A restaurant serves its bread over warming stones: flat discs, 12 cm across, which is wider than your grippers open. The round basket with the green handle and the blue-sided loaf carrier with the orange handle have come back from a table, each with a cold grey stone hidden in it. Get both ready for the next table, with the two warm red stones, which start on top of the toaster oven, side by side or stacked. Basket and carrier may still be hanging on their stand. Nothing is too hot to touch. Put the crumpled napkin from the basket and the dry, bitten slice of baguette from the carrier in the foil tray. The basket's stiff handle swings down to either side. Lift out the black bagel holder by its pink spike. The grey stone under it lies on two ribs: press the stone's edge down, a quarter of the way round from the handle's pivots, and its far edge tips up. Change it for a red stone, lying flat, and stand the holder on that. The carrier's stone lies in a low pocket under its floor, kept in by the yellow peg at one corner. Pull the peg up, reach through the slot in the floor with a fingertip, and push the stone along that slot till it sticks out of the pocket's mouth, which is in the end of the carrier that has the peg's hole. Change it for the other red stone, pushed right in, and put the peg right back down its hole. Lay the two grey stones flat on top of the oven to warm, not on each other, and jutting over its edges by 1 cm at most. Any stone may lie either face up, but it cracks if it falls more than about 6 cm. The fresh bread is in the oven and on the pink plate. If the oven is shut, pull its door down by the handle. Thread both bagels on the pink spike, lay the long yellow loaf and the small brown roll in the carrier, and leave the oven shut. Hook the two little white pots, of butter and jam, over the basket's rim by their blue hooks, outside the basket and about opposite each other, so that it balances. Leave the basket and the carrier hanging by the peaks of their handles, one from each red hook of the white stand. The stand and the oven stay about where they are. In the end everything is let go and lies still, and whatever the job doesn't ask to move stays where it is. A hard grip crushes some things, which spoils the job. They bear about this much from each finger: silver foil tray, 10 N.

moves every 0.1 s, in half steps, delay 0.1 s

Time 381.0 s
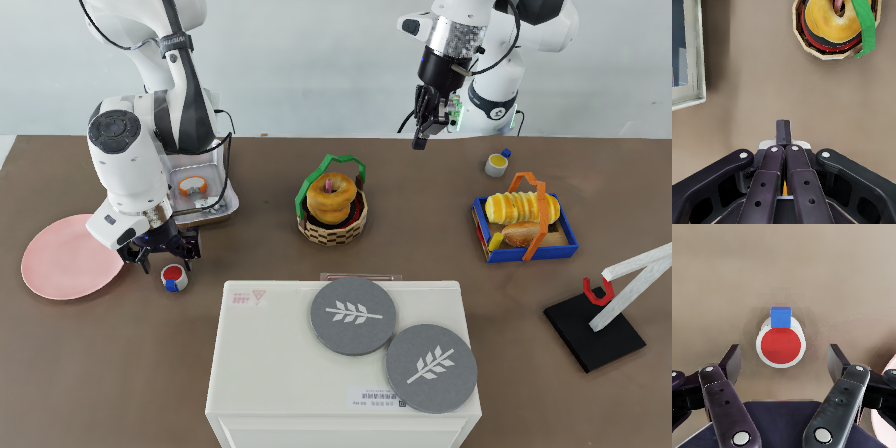C554 R426718378500600498400500490072e409591480 L539665411485596475491523597001e610586529

R504540494
R506524494
R506512494
R506504494
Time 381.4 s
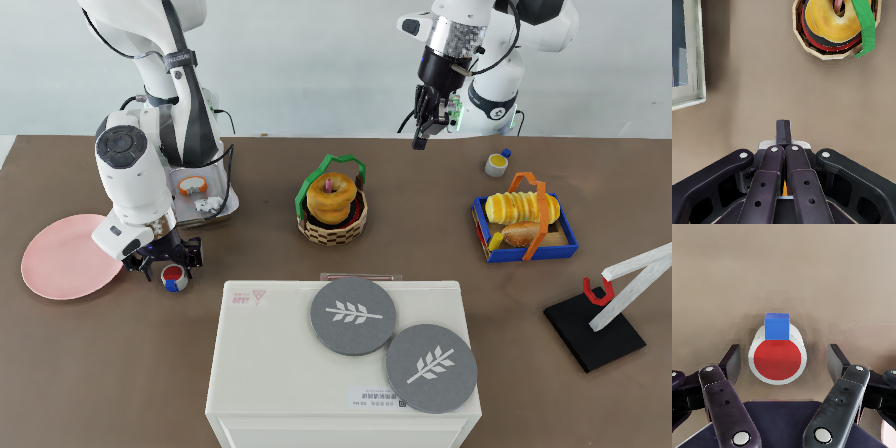C554 R426723378499600498400499490072e410593476 L539665411485596475491523597001e610586529

R506504494502500498460
R506506496502500498460
R506504496502500498460
R506502496502500498460
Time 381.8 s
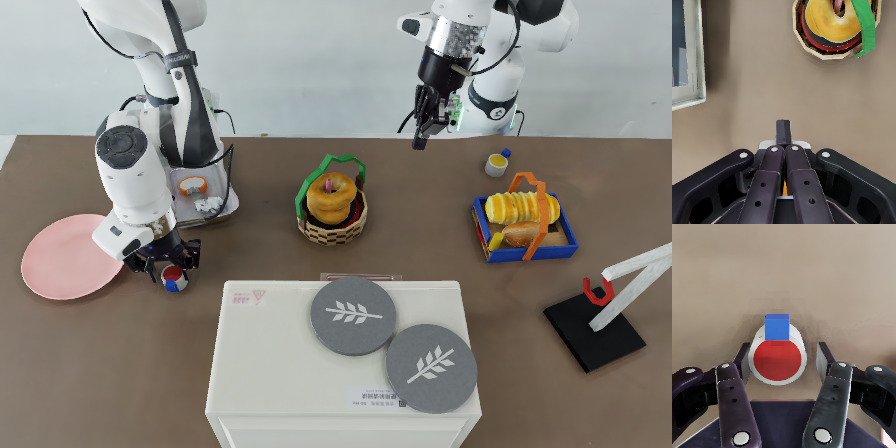C554 R426723378499600498400499490044e410593476 L539665411485596475491523597001e610586529

R506504496502500498460
R506504496502500498460
R506478494502500498460
R506454494
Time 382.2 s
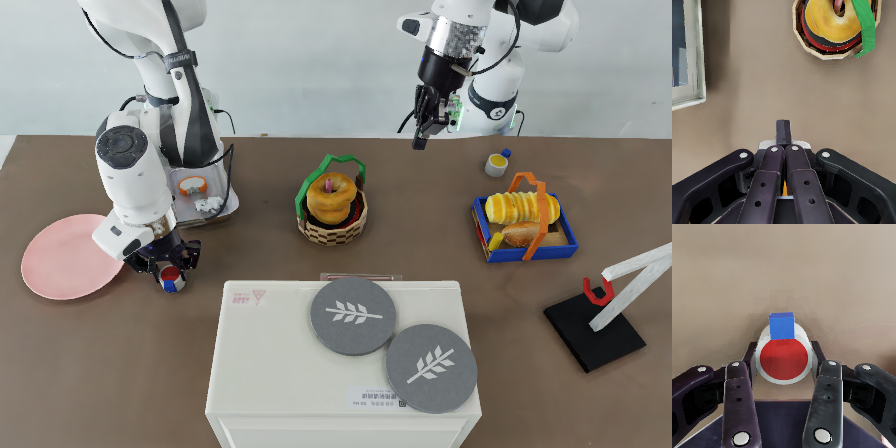C554 R426723378499600498400499490044e410593477 L539665411485596475491523597001e610586529

R510420502502498498490
R514392512
R537386547502490498490
R557390579500484500490
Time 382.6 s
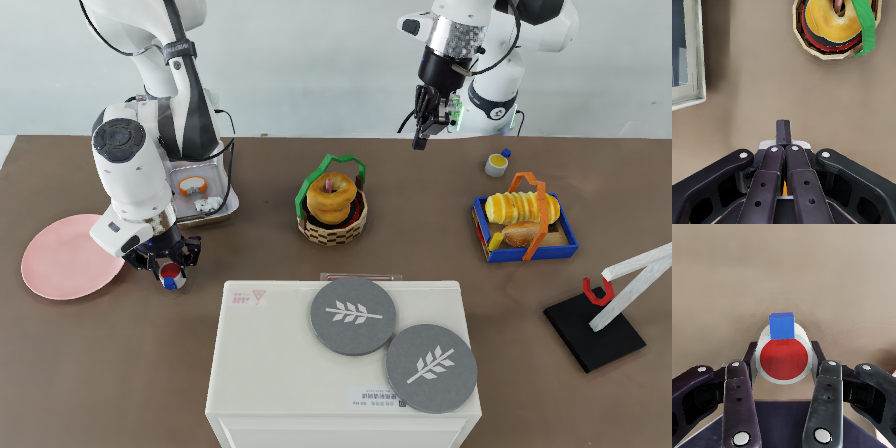C554 R428716377500600499401500489044e409592479 L539665411485596476491523597001e610586529

R584406615500476500490
R600422646498470502490
R605444666498468504490
R603458674498468504490
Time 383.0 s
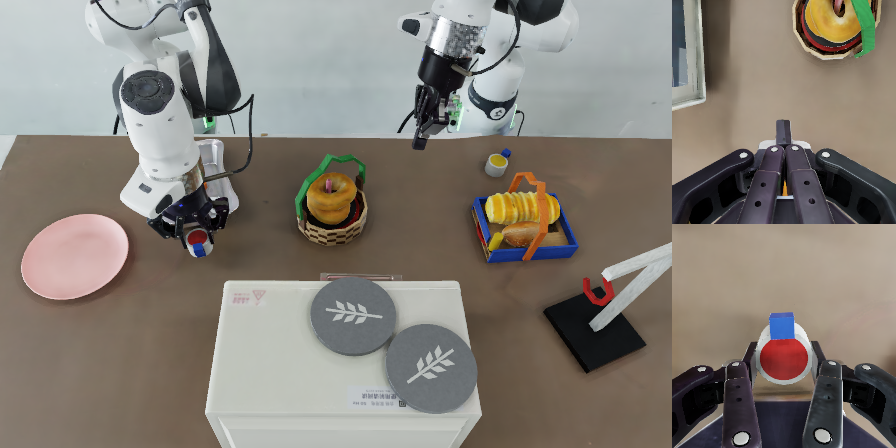C554 R444704389502600500403502477044e407588491 L539665411485596476491523597001e610586529

R599472674496468506490
R597480670496468506490
R595486664496468504490
R595488660496468504490
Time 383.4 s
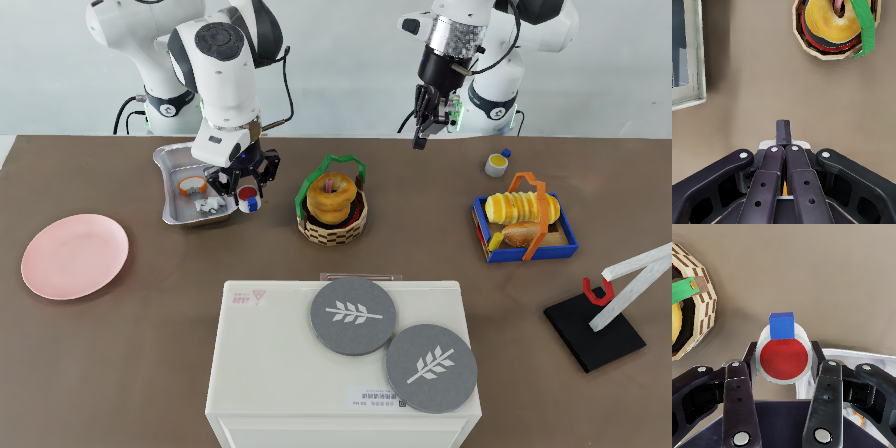C554 R467701415501600501409502458044e405585504 L539665411485596475491523597001e610586529

R584492641496472502490
R574496627496476500490
R554526599498478500490
R539554577498480498490
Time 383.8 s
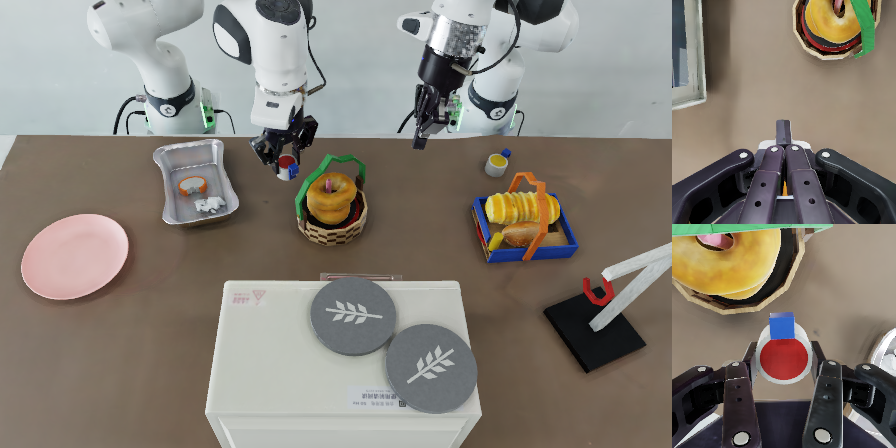C554 R482702435499600500417499444044e405585509 L539665411485596475491523597001e610586529

R519570546498486498490
R512578526500492498490
R506572510
R504562500
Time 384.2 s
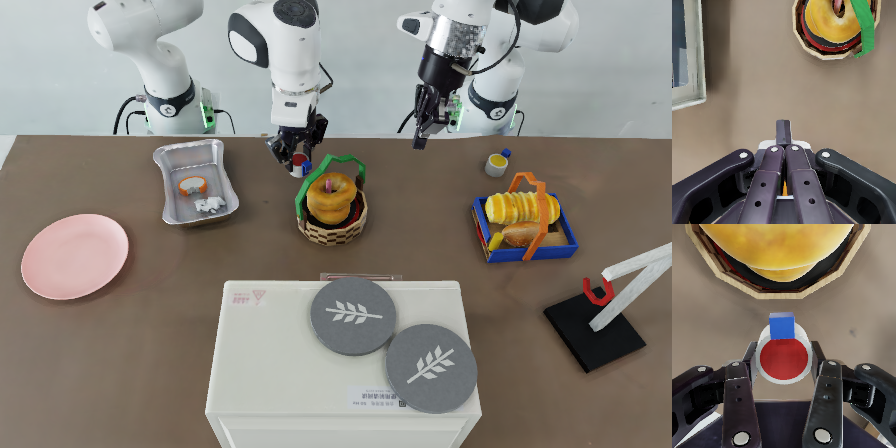C554 R485712441500600499421500439044e408585508 L539665411485596475491523597001e610586529

R502540498
R500520498
R496504498
R496496498
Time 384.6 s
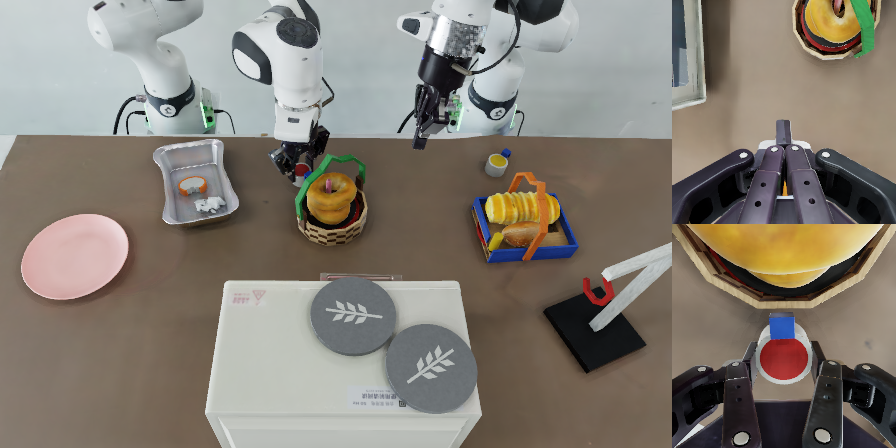C554 R485717441500600501421501439044e411585504 L539665411485596475491523597001e610586529

R496494498
R496494498
R496494498
R494494498
R494494500
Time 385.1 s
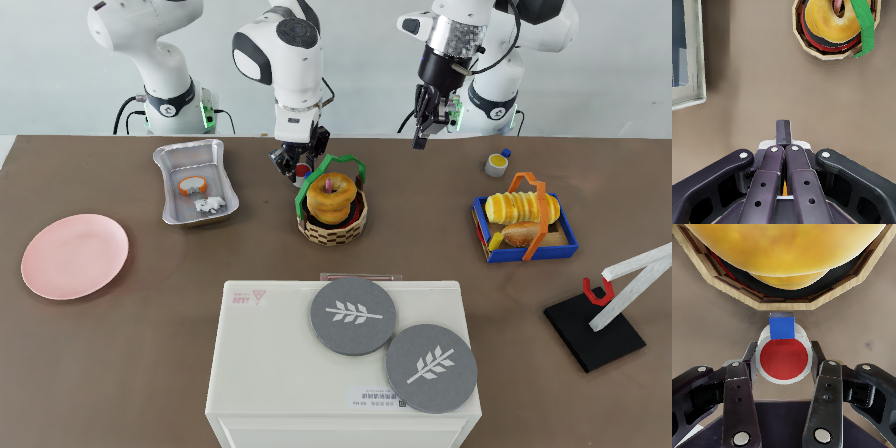C554 R486717440501600501421501439044e411585504 L539665411485596475491523597001e610586529

R494494500
R494494500
R494496500
R494498502
R494500502
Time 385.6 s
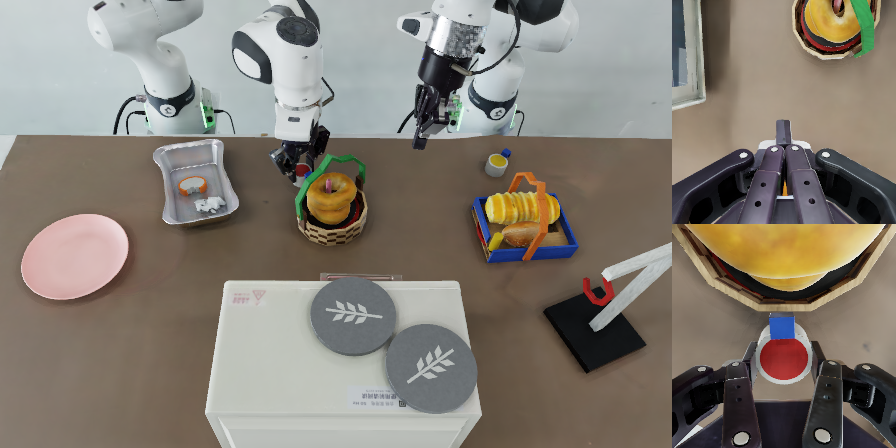C554 R486717440501600500421500439044e411585504 L539665411485596476491523597001e610586529

R494500502
hold
hold
hold
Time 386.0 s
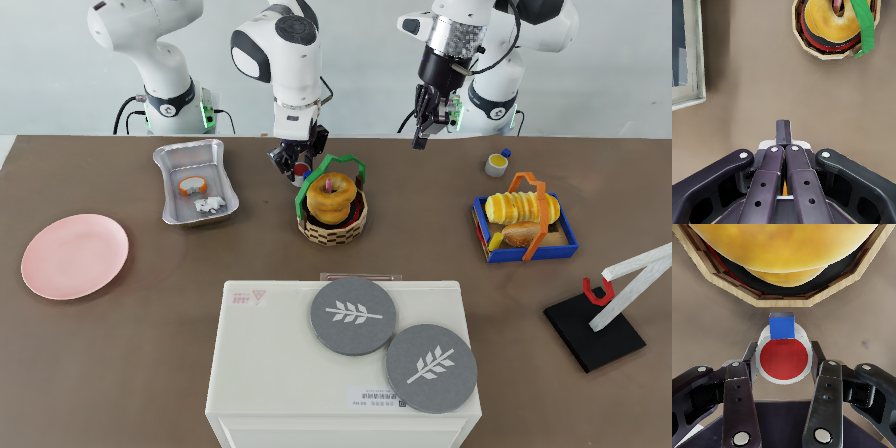C554 R485717440500600499421500439044e410585505 L539665411485596476491523597001e610586529

hold
hold
R508500490498504500490 L516508518504494498540
R514500482496506498490 L531516539508490496540
R520500478496506498490 L561532579514482490540
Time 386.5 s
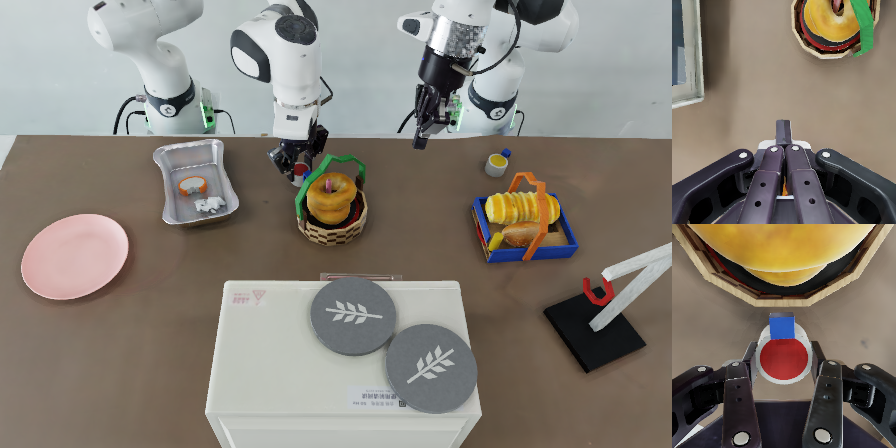C554 R485717440500600498420499440044e410585505 L541666413486596477489521597013e611586531

R522502476 L586540609518476484540
R520504480 L606546632520470482540
R518504482 L616548642520466480534
R518506486 L626542640518466478522
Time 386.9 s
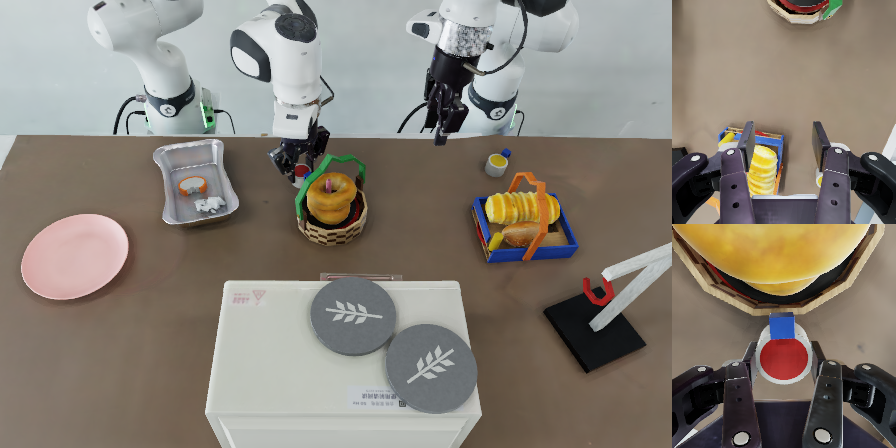C554 R486716438501600497420499441044e410585505 L553673430497599489477510597063e615590541

R518508486 L634536636518464476509
R518514486 L642524622518466476500
R520520484 L644514612516466476500
R520526484 L637534582516464476500
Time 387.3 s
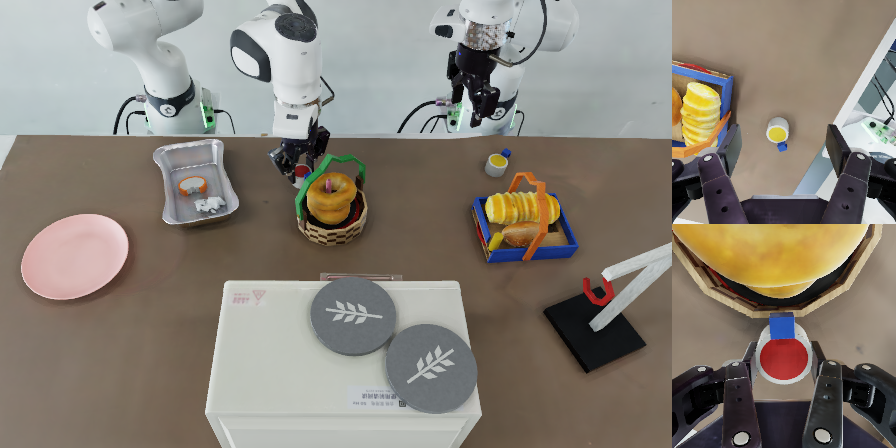C554 R486716438501600496419499441044e411585504 L574679451511599503461502592072e619596555

R520532486 L627558558518462474500
R520532486 L596600516518464474500
R520530486 L566632481520466474500
R518524488 L539642457520470476500
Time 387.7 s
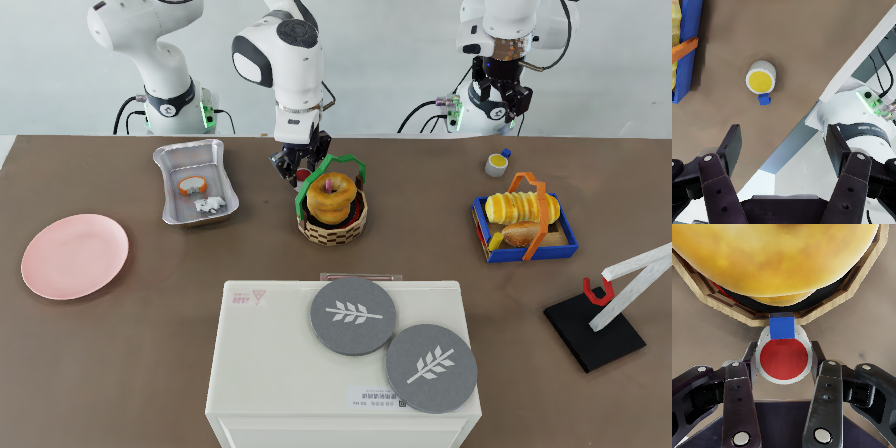C554 R487719437501600497419499441044e412586502 L591690458521597513444501583072e616598558

R518518488 L521644442522474476500
R516512488 L509618446522480480500
R516510488 L501592452520486484500
R516508488502500500522 L495552460514492492500
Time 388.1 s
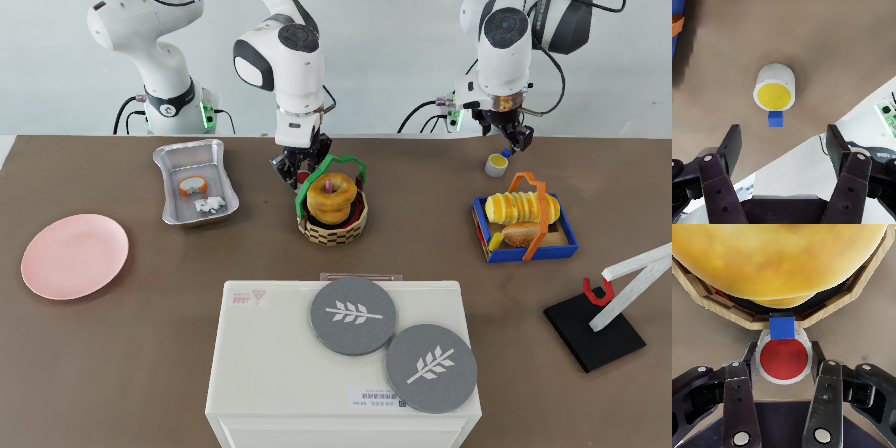C554 R487720437501600497419499441044e413586501 L596707455529593522435502576072e608590544

R516508490502500500522 L491522464508496496500
R514508492502500500522 L493504468
R508508496502500500516 L492496472
R500482504 L494496476
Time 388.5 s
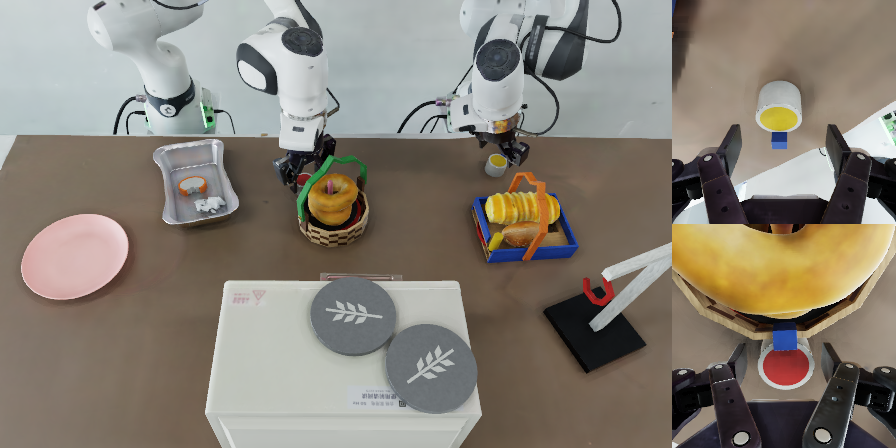C554 R489720435501600497419500441064e414587499 L595712453530591527433500574072e605586532

R496454508 L494496478
R490414508 L496500482
R484382508 L496502488
R462362491500504500500 L496506494
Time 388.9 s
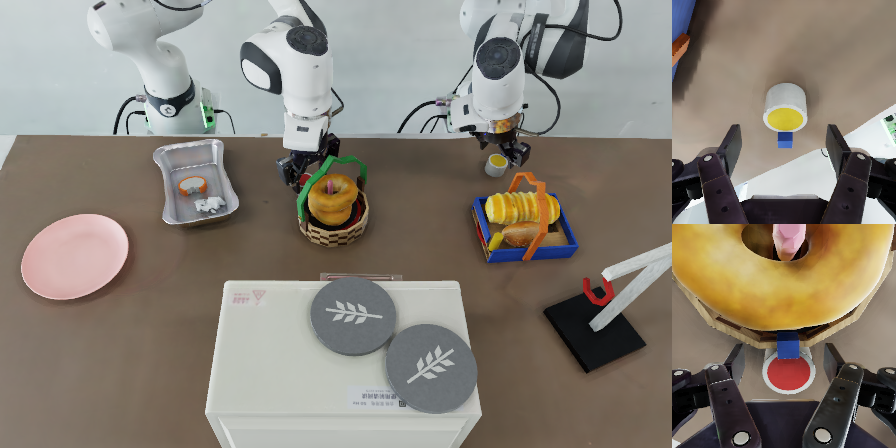C554 R491715433501600497419499441066e413586500 L595711450531592526433501574072e604586531

R444354479502508500500 L496506498
R421356457502512498500 L498504500
R405362438504516498500
R405376436506516496500
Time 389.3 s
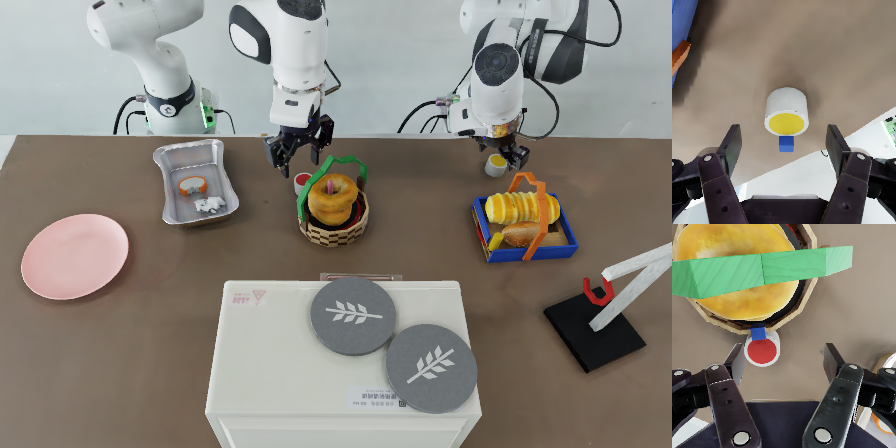C554 R484697426499600495416496446066e408585506 L595712450531591528433500574072e603586528

R415390443508514496500
R439416465508508496500
R458436483506504496500
R478460506506500496500
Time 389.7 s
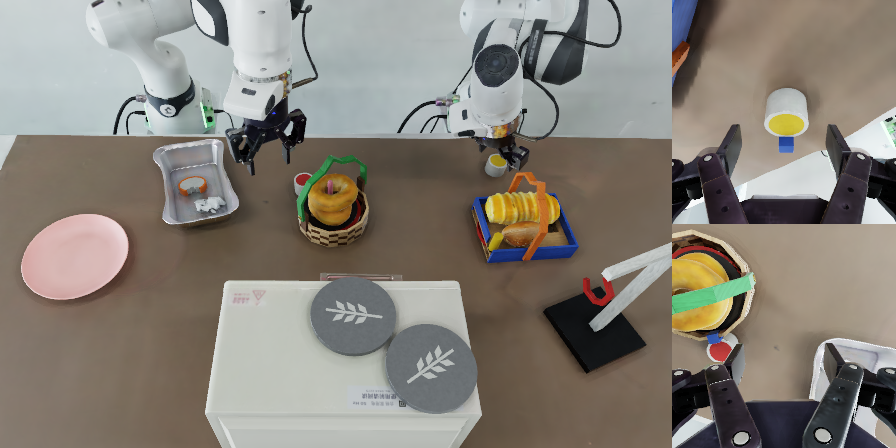C554 R472682413498600495411496454066e404585509 L595712450531591528433500574072e603585528

R488476520506498496500
R492486528506496496500
R494490528506494496500
R494490528506494496500
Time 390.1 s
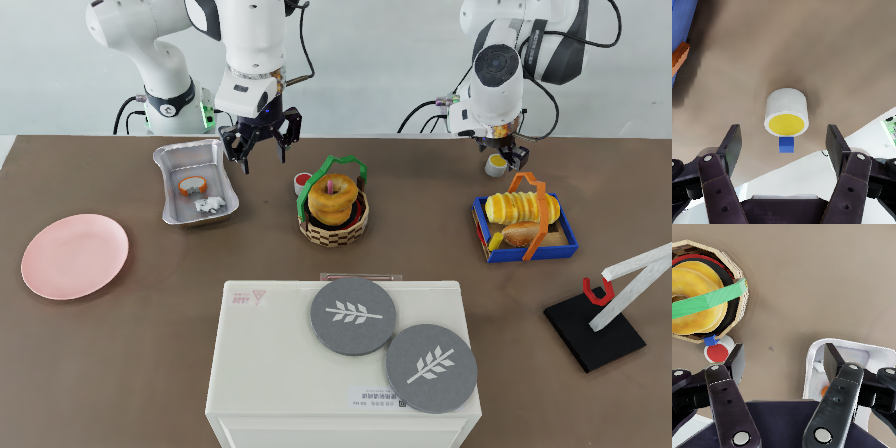C554 R471680411498600495410496456066e404585508 L595712450531591528433500574072e603585528

R494490528506494496500
R496488526506496496500
R498488522504498496500
R500492518
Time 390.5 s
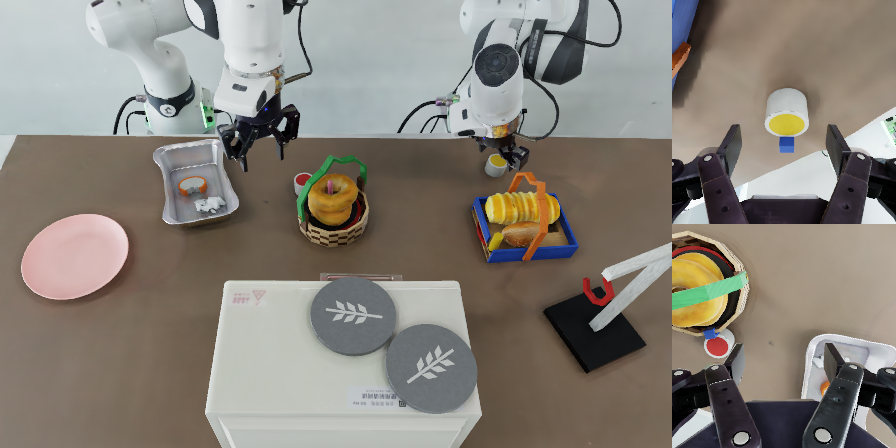C554 R470679412498600497411497454066e404585509 L595712450531591528433500575072e603586528

R500498512
R500504508 L500500504
R498508506 L500502504
R500508502 L500502506
